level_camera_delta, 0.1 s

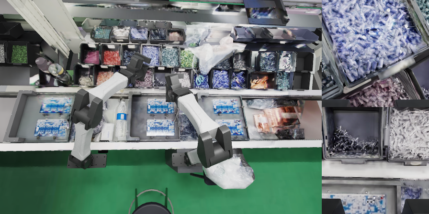R 108 777 303, -1 88 48, 100 -1 3, 24. L -65 818 470, 32 72 62, 89 -1 -45, 13. Camera 956, 6 95 31, 100 -6 0

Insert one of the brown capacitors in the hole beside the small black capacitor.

R500500500500500500499 L500500500
